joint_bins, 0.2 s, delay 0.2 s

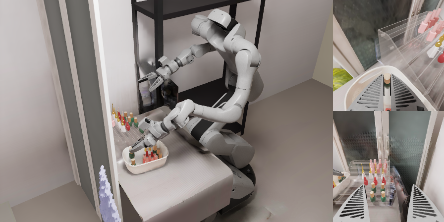R joints -127 4 7 -164 6 -17 5, 344 -264 223, 94 -2 -35, -3 -100 -2, 119. L joints 32 13 11 -103 26 61 -61, 634 84 100, 52 -49 -70, -69 -72 0, 16. Camera 1243 1311 1272, -46 -69 -56, -83 56 0

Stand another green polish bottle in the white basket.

128 128 128 128 128 128 128 253 130 127 127 132 127 123 131 7
